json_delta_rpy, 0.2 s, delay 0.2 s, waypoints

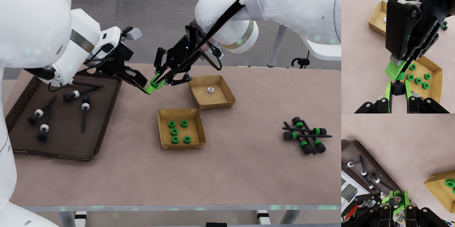R 534 138 105, -13 62 -77, -61 -66 -43, 21. L 514 169 97, 0 -74 -67, -78 -42 46, 25. Camera -256 197 709, 73 -10 -67, -7 -99 8

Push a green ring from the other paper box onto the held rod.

{"right": {"rotation": {"roll": 0.0, "pitch": 0.1, "yaw": -0.3}, "grip": 0.34}, "left": {"position": {"x": -0.2, "y": 0.7, "z": 0.0}, "rotation": {"roll": -0.1, "pitch": 0.1, "yaw": 0.0}, "grip": 0.00}}
